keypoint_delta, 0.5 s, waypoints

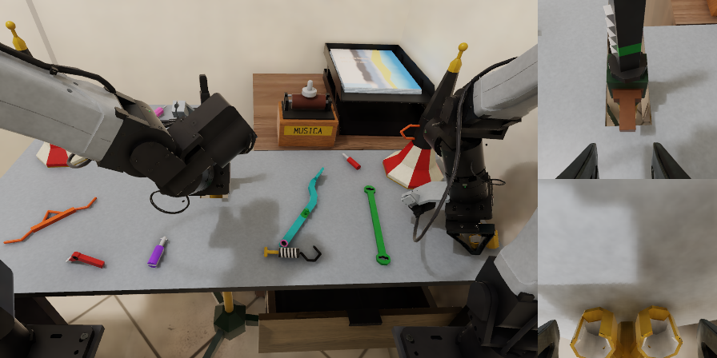R 386 451 380, 42 89 -19, 43 -1 90, 84. L -104 367 430, -2 65 76, 100 0 3, 34. Camera 465, 2 66 75, 100 -3 0

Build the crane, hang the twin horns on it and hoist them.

R503506497506497502499499495 L500501500504500500495499500
